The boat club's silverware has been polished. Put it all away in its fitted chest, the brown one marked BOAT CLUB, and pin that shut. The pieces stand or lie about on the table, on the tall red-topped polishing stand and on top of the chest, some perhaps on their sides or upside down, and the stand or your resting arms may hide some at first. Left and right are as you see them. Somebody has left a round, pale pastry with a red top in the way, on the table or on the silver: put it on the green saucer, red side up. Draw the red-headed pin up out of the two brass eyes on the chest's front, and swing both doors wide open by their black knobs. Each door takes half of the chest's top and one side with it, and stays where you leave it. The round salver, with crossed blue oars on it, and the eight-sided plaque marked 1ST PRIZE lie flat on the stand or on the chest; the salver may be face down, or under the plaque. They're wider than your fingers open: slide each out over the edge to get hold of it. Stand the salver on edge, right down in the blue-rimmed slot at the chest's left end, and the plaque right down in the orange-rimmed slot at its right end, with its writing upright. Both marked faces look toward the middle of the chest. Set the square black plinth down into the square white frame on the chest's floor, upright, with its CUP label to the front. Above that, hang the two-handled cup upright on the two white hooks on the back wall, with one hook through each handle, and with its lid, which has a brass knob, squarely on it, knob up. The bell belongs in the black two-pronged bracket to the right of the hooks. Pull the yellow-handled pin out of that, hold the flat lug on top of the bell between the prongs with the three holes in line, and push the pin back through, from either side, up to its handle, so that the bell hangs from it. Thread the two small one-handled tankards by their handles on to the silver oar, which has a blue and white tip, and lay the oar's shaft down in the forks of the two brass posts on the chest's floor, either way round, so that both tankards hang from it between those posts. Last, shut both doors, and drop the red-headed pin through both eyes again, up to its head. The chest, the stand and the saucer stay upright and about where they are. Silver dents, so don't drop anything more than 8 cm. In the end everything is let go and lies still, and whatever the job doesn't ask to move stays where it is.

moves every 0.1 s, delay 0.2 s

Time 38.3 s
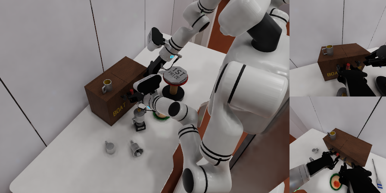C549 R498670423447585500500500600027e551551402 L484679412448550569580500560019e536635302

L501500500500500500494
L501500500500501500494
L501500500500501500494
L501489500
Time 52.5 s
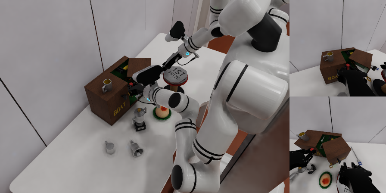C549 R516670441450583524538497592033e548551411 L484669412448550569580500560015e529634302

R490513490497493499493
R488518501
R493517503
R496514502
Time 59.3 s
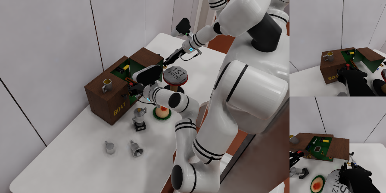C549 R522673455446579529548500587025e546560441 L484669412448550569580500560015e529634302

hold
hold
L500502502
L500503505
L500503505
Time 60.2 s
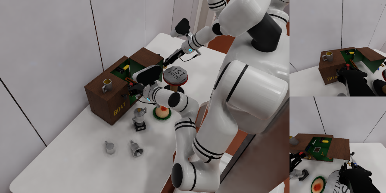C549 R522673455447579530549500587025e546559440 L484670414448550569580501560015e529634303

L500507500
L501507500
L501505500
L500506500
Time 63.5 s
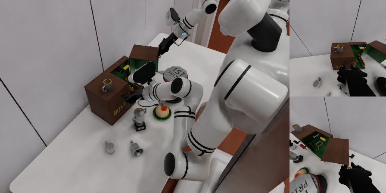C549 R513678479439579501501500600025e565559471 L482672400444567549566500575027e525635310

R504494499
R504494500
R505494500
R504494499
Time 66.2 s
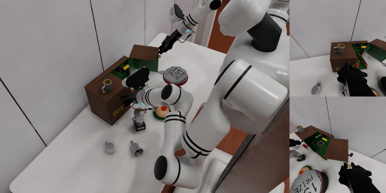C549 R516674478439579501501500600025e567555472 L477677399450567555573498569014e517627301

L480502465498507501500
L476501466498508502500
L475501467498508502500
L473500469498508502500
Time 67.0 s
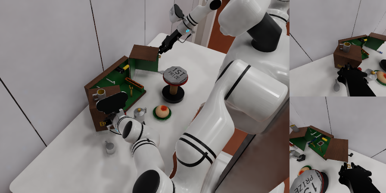C549 R516674478439579501501500600025e567555472 L464678377466567566588498548014e505594281

L473496488500511502500
L473496490500513502500
L474495494500515502500
L476495497500516502500
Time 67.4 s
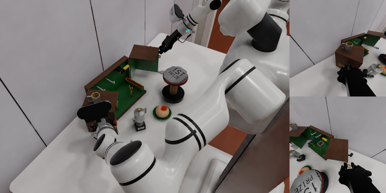C549 R516674478439579501501500600025e567555472 L455679371477567571595499532014e497583287

L481495501501516501500
L492496505501510500511
L501498506501504500511
L503500503500501499507
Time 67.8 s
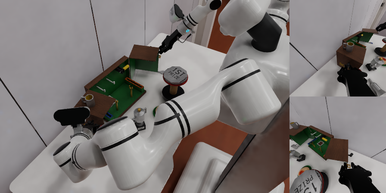C549 R516674478439579501501500600025e567555472 L446677369489567574599501515017e491583296

hold
hold
hold
hold
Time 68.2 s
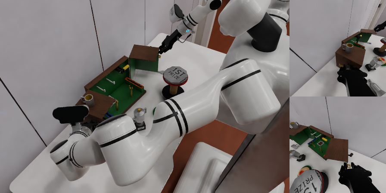C549 R516674478439579501501500600025e567555472 L447677370490567574599500514024e491581297

L501492490
L502483481
L502484477494496496500
L502489480488493492500
L499487484486494492500
L498486485486494493500
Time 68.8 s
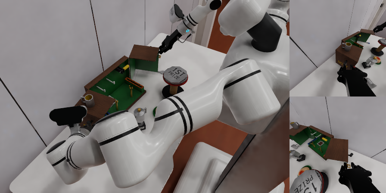C549 R516674478439579501501500600025e567555472 L450673362492574567598493520024e491573296

L499487487487494493500e499472514
L500488488487494492500e499477516
L505492488486494492500
L506493492487493494500
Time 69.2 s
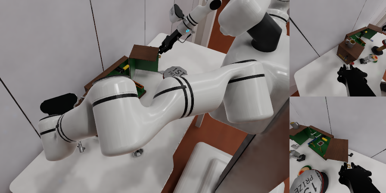C549 R516674478439579501501500600025e567555472 L451669354497587550593484533024e490561302

L511497500488492496508
L513502503487490497508
L517509512489490501496
L520515520491491504493
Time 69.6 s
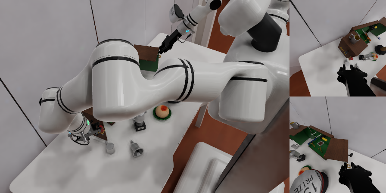C549 R516674478439579501501500600025e567555472 L455669351500595531584483551031e490553312

L517512518494495504495
L514512519494495505500
L518517519493491505500
L521516522494495504500
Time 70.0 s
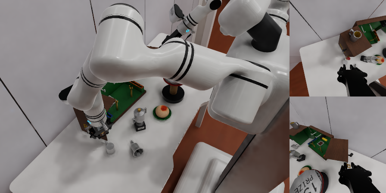C549 R516674478439579501501500600025e567555472 L462675356491598519576495565024e491548328

L519517521495494506500
L521520520494490507500
L519516515495494505500
L510513512499494507500
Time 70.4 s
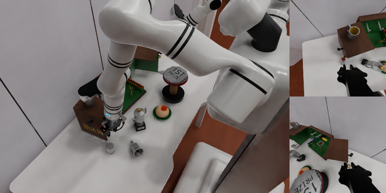C549 R516674478439579501501500600025e567555472 L470683364482598508566506575024e496549349

L505514509502488511500
L503513507504488512500
L500511504505490512500
L495508502507489513500e514528523
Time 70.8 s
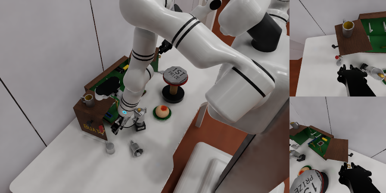C549 R516674478439579501501500600025e567555472 L473688369468594507553512584024e504557367

L494508500508490513500e512532520
L493507499507492513500
L493507497508491512500
L494506497508491511500
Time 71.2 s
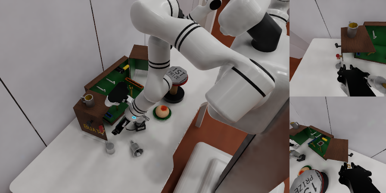C549 R516674478439579501501500600025e567555472 L469690370448585511536510593024e508568375

L495505497506493510500
L495504499505494508500
L496504498505494507500
L495504498506494508500
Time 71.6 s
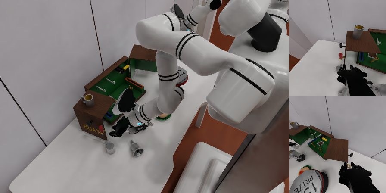C549 R516674478439579501501500600025e567555472 L466692370435575512524505597024e510581377

L496505498506494509500e498527494
L499503498503496505500e495516494
L500501496
hold
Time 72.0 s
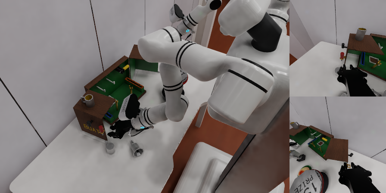C549 R516674478439579501501500600025e567555472 L465693370427567512516500599024e511589377

hold
hold
L494501499500502500500
L490503498500504500500
L485511499
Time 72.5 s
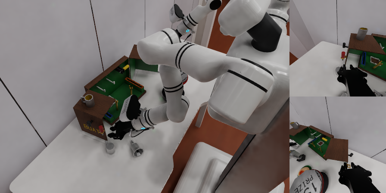C549 R516674478439579501501500600025e567555472 L464693370427567513518500598024e510590375

L481520503e484511484
L479514496500505499500e478509478
L479505485500510499500
L477501485500514499500
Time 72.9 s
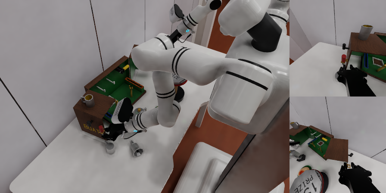C549 R516674478439579501501500600025e567555472 L456698370427566518524500597024e505593370

L476501490500516499500
L473500491499516500500
L473500492500516500500
L472500495500516500500
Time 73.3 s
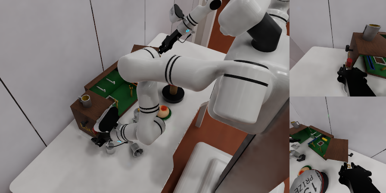C549 R516674478439579501501500600025e567555472 L446698367434567535546500589024e497595359

L472500496499516500500
L473500497499516500500
L474500498499515501500
L475501499499514501500
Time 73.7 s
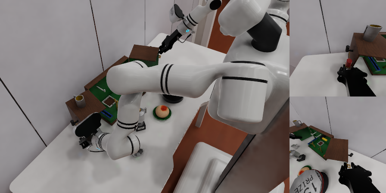C549 R516674478439579501501500600025e567555472 L435698367445567551567499574024e491596348

L478501500499512500500
L486501497499508500500
L503492488
L515483480
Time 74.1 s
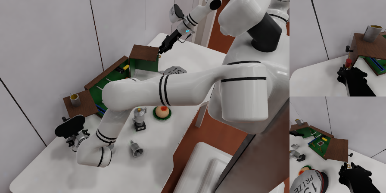C549 R516674478439579501501500600025e567555472 L427698369455566560580499560024e489598340

L509486490
L500492501e497492498
Le498496497
L499501497
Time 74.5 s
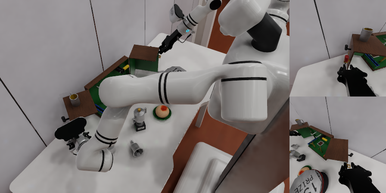C549 R516674478439579501501500600025e567555472 L431694365455566560580500560024e488595339

L500501498
hold
hold
hold
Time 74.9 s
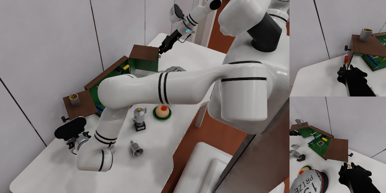C549 R516674478439579501501500600025e567554472 L431694364455567559579500561024e488593340

hold
R505494493495507500500 L510495501494498500500
R510488486491514500500 L520490501489497499500
R509484484491516500500 L520483508488497499500
R508483484491517500500 L520484506487497499500
R505484485490517500500 L522487506488498499522
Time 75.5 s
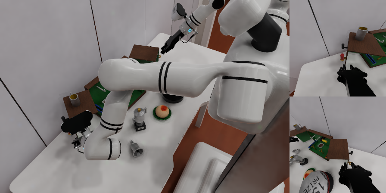C549 R520670473440580503517510598025e568551471 L438691363454575547577507564024e490585350

R502486487490516500500 L522489505488499498522
R497488489491516501500 L522492504487499496513
R494490489491516501500 L522493504487499496500
R490492490491516501509 L523497504488500494500
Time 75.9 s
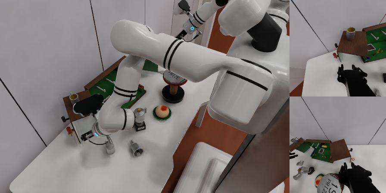C549 R521665468441581506541523588025e568545467 L447687364456585530575515565045e497573364

R489494491491516501509 L523500502488500493500
R487495491491516502496 L520501500488500493500
R485496492491516502494 L519501501489501493500
R483497493491516502500 L517502500490501493500
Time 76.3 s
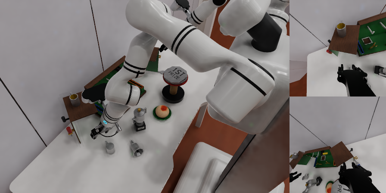C549 R516661464441580510561536571030e566542463 L458688364466593514576518563045e502564369

R480497494492516502500 L516503500490501492500
R480498494492515502500 L514504497489502492500e454491432
R479498494492515502500 L502500489489499495500e467507450
R479499495491516502500 L511507484488496492500
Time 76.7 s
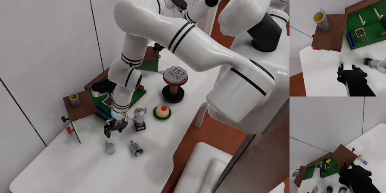C549 R508660462441580514574546549026e562541458 L468690369479598503582516555045e497559359

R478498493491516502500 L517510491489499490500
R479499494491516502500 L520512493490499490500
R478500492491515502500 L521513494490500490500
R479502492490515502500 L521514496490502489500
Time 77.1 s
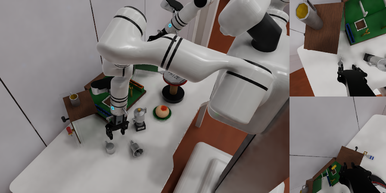C549 R499659460443580518582553522026e559541452 L473693365491599487583514554045e490566350

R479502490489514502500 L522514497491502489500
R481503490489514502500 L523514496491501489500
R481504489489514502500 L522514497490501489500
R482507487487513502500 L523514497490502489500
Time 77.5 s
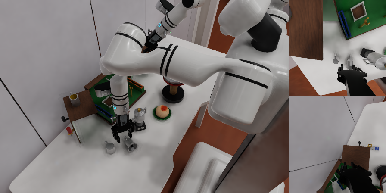C549 R490659458444581518582558494026e555542447 L480698365506597475586508550045e491578354

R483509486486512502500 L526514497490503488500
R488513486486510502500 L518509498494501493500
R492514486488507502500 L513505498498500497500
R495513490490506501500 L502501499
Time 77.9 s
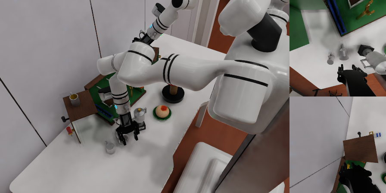C549 R483662452444582512576557469026e553545446 L488702364517591463588502547045e496591360

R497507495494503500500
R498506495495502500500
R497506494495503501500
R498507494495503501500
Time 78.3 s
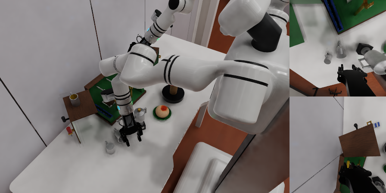C549 R481665449443582506573554459026e553550451 L488702364518591463588502547045e496593361

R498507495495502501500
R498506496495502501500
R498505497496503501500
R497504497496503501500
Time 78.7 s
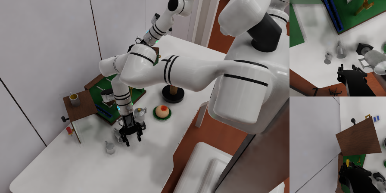C549 R480667446442582502571552452026e553553454 L488702364518591463588502547045e496593361

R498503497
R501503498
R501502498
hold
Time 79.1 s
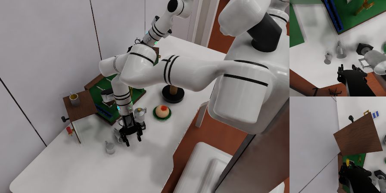C549 R479668445441581501569551449026e553555456 L488702364518591463588502547045e495590360

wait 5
L497493498503497505500
L495487495507494510500
L481481500511495512500
L474481506513496512500
L470483513514497510500
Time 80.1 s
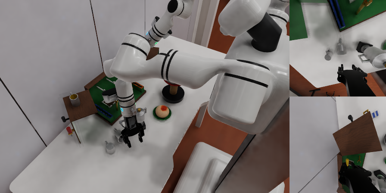C549 R479668445441581501569551449026e553555456 L488699362510595471585506552045e491580355

L468485517514498509500
L469492520514497509500
L475498519513498507500
L485500513509499504500
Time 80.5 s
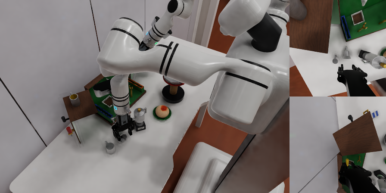C549 R479668445441581501569551449026e553555456 L476694368498600491582507557045e488568347

L494506507505498503500
L499511507504498502500
L502512508503500501500
L502511506502499501500
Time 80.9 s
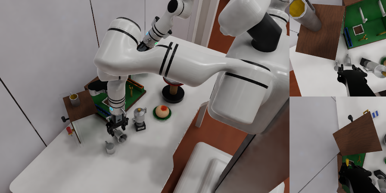C549 R479668445441581501569551449026e553555456 L472696373492600501580505559045e488567345

L501509504502499501500
L500507504
L500506504501499501500
L500506504501499502500
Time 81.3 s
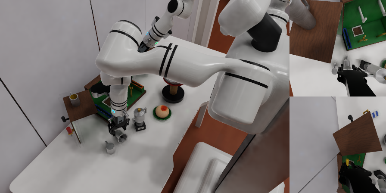C549 R479668445441581501569551449026e553555456 L472699375491600504580505560045e488570347

L501506505502500501500
L502504504
L501502500
hold
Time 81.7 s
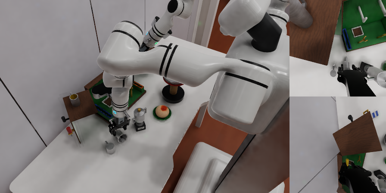C549 R479668445441581501569551449026e553555456 L472701376490599506579504561045e488571349

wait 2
L498512500501501500500
L497522500502502499500
L501518498
L501513498
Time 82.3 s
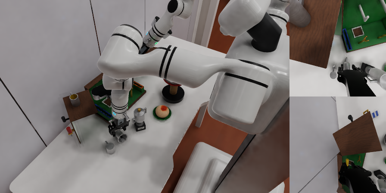C549 R479668445441581501569551449026e553555456 L471706377490599508580503559045e488574348

L499513501
L501509499500500500478
L503503498500500499478
L501500500500500500487
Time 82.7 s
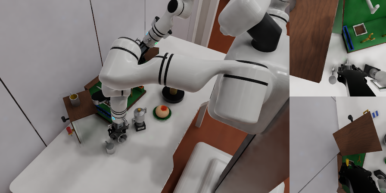C549 R479668445441581501569551449026e553555456 L471710377490599508580503560037e487580347

L499500499500499500494
L499500500500500500494
L500500500500500500494
L499487499500500500504
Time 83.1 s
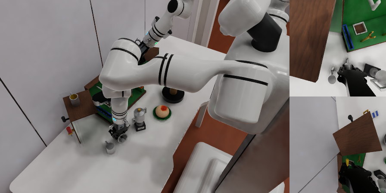C549 R479668445441581501569551449026e553555456 L472710377491599509580502560030e487579347

L499475499
L496481502
L497493502
hold
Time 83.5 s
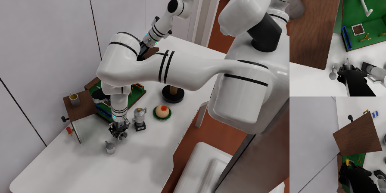C549 R479668445441581501569551449026e553555456 L471704376491599509580502560030e487575346

hold
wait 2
L508495489501500498500
L516490477502500495500
L512489475502499495500
